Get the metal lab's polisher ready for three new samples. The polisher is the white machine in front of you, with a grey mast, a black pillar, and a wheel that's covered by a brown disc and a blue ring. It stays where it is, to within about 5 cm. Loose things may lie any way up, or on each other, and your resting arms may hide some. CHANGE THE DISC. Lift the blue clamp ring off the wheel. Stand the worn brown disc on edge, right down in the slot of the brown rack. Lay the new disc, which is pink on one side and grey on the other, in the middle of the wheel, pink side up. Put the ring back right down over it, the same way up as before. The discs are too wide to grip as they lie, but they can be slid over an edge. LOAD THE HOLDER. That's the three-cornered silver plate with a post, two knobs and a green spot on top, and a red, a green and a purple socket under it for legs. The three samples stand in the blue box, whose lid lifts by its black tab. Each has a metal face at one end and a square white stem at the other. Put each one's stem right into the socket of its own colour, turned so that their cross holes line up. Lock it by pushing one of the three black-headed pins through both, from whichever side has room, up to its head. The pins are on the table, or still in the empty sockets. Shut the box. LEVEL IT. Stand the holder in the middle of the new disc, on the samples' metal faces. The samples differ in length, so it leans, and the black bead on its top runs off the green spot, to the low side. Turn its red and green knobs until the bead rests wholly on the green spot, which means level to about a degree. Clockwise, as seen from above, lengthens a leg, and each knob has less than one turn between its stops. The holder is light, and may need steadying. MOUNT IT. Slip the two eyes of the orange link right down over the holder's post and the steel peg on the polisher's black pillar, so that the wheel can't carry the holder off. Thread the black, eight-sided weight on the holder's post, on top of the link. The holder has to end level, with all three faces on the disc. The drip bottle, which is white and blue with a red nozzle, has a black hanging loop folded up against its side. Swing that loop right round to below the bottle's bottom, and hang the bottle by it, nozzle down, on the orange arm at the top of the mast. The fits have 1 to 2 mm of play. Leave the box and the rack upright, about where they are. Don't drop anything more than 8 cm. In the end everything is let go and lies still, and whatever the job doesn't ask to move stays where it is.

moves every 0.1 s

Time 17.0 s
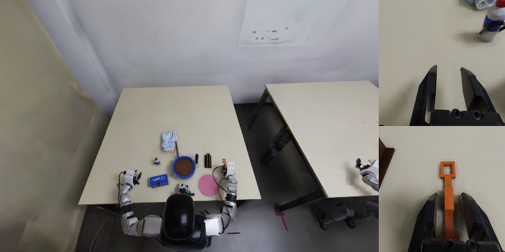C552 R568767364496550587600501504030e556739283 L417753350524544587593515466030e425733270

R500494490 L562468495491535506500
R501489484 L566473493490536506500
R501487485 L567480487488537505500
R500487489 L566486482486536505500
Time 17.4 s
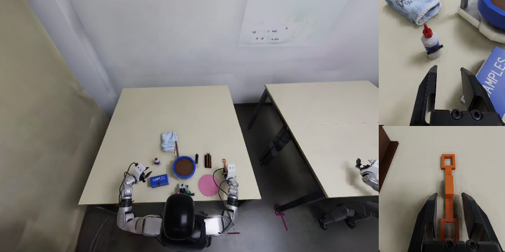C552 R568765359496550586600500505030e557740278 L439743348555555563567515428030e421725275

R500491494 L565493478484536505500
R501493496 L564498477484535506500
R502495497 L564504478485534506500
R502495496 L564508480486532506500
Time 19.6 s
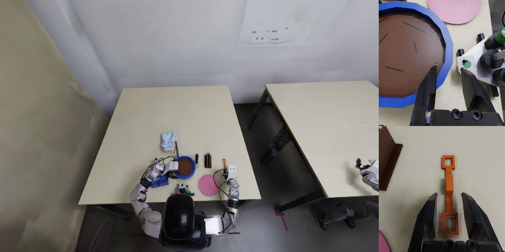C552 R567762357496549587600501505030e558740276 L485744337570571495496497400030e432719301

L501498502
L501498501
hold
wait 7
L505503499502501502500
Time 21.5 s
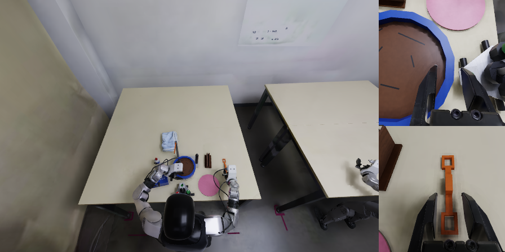C552 R568762357496549587600501504030e558740276 L492747337569572497495500400030e435721302

L504510499
L501509499
L500507499
L498505499
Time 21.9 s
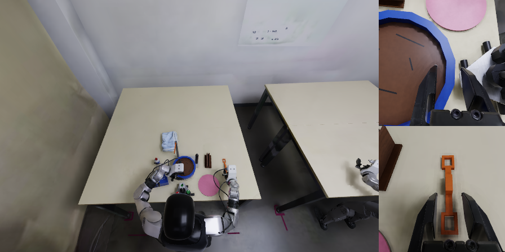C552 R568762357496549587600501504030e558740276 L493748337569572497495500400030e436722303

L499504499
L499504499
L499504499
L499504499
L499504499
L499504499
L499504499
L499502499
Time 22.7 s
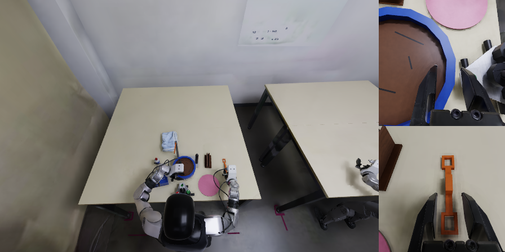C552 R568762357496549587600501504030e558740276 L492749337569573497496500400030e436722302

hold
L500500500500501500469
L500500500500501500469
L500501500500501500483
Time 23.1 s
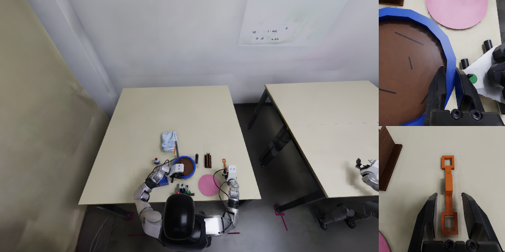C552 R568762357496549587600501504030e558740276 L492749337569573497495500400013e436722302

L499500500500500500488
L499500500500500500488
L499500500500500500488
L499500500
L499500500
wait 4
L500499500
L499497500
L500490500
L500483500
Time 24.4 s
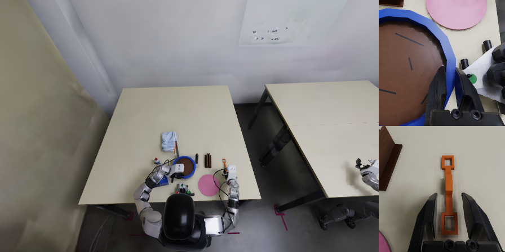C552 R568762357496549587600501504030e558740276 L493748337569573497495500400012e436721303

L499474500
L498469499
L496473488
L497480479
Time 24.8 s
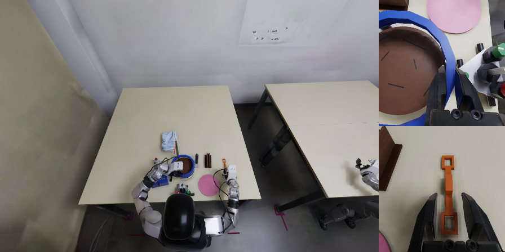C552 R568762357496549587600501504030e558740276 L491740335568573497496500400012e434717303

L496485475
L498488479
L498491483
L499494486
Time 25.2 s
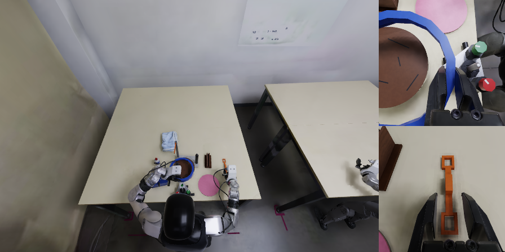C552 R568762357496549587600501504030e558740276 L489737328568573496495499400012e430717300

L499495488
L500495490
L499496491
L499497492
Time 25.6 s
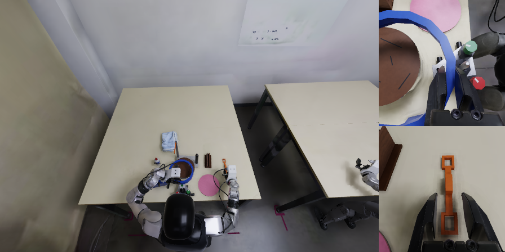C552 R568762357496549587600501504030e558740276 L489736325568573496495500400012e429717298

L499497492
L499497494
L500498496
hold
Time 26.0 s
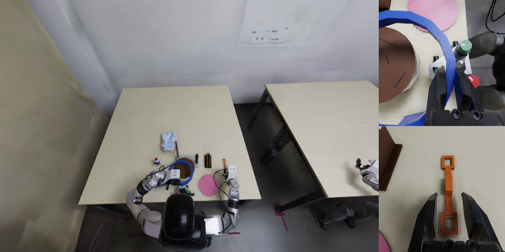C552 R568762357496549587600501504030e558740276 L488736323568573496495500400012e428717297

hold
hold
hold
R497494500506497496500 L488498506501493499490
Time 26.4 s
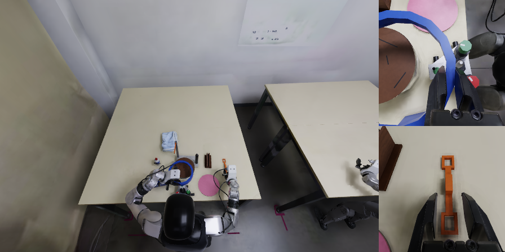C552 R568762357496549587600501504030e558740275 L488736323569573497496500400012e427717296

R493488500512493492500 L475498512502485499490
R486480499519488487500 L463492517504478497490
R480476499521485484500 L460485518506476495490
R473472497524482479500 L454475520510473492490
